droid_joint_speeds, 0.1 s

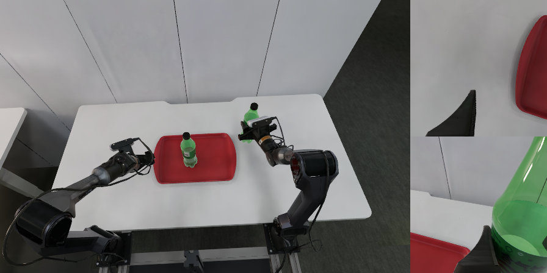R joints 1 99 -34 -16 -46 5, 435 -253 189, 93 24 -29, 25 -97 2, 60. L joints -28 80 -41 29 37 -67, 286 231 159, 44 10 -89, 30 -95 4, 98. Camera -145 -34 987, 55 -2 -84, -7 -100 -2

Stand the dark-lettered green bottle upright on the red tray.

[0.23, 0.05, -0.13, -0.23, 0.10, 0.11, 0.80, 0.00, 0.00, 0.00, 0.00, 0.00, 0.00, 0.01]
